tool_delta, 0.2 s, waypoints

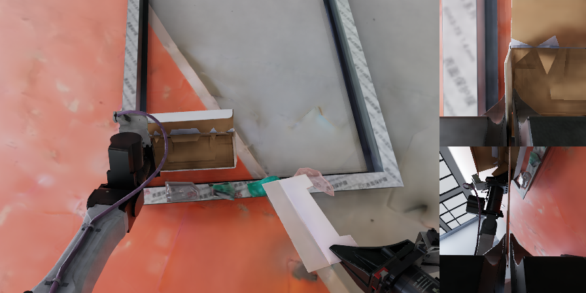R 199 544 35, -50 52 70, 13 84 -53, 2. L -184 740 271, -3 66 75, 100 -2 7, 2. Camera 810, 0 93 38, 100 0 0

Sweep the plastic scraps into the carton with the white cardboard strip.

R498513506495500505498 L500500500500500500499
